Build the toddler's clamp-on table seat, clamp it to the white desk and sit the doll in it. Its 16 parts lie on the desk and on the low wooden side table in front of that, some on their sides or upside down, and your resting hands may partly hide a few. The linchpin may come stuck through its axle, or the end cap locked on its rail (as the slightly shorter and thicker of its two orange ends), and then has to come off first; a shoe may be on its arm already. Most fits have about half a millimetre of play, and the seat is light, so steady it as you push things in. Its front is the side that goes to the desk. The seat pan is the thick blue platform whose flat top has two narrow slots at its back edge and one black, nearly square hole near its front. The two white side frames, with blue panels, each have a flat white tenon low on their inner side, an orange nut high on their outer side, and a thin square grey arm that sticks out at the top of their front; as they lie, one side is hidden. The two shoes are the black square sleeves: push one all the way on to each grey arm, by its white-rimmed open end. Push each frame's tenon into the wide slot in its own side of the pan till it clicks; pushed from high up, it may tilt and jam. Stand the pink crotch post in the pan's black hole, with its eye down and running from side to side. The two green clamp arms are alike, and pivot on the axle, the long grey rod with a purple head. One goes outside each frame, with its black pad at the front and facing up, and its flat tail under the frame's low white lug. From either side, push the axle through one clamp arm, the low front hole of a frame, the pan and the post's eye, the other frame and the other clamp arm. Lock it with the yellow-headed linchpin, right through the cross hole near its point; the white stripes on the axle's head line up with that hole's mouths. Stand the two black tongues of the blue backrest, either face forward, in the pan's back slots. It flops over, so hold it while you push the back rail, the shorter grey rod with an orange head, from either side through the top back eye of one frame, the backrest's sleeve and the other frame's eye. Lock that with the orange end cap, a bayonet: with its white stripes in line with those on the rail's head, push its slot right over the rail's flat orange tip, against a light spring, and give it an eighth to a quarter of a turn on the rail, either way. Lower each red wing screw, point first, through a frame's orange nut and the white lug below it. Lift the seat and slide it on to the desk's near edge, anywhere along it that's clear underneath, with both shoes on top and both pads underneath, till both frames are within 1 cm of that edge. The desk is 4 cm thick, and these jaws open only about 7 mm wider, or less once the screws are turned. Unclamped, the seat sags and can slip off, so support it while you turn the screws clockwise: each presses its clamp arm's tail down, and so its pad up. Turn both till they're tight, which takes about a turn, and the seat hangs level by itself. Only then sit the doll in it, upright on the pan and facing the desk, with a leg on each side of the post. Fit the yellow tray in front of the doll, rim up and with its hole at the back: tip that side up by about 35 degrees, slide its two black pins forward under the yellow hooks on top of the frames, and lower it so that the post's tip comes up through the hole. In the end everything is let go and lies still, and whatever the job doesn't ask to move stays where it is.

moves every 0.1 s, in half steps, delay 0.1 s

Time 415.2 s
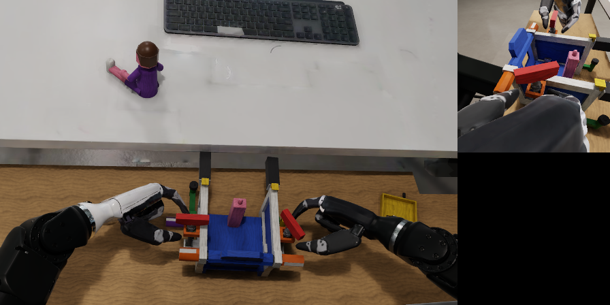C554 R548687346414547478476501597036e631647289 L502687347585549479524500597035e447650274

R486512497e493498510 L514506497
R492510499500502498491e497496510 L510504497500500500492
R496506500500500498491 L508502499500500500492
R500502502500500498471 L504500500500500500471
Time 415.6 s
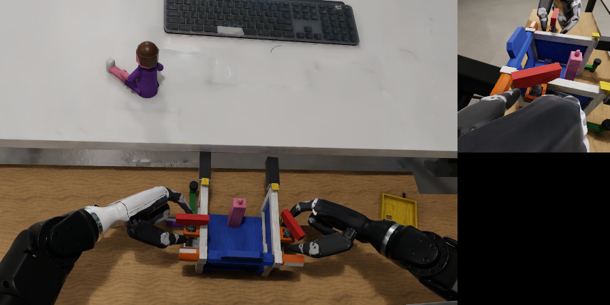C554 R546689345414547479476501597031e630647290 L504688346585549479524500597031e448651274

R500502500500500498474 L502500500500500500474
R500504500500500500481 L500500500500500500480
R502504500500500500481 L500500500500500500480
R502504500500500498481 L500500500500500500480
